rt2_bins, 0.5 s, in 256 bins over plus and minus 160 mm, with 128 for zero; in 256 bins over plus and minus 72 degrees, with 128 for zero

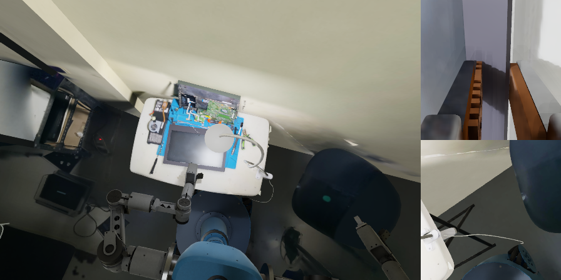R 294 -485 406, 54 1 -84, -52 -79 -33, 68. L 387 193 28, 57 3 -82, -82 -4 -57, 10. Camera 345 94 1329, 16 3 -99, 21 -98 0

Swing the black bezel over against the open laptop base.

0 128 128 128 128 128 128 0 148 128 185 127 134 128 255
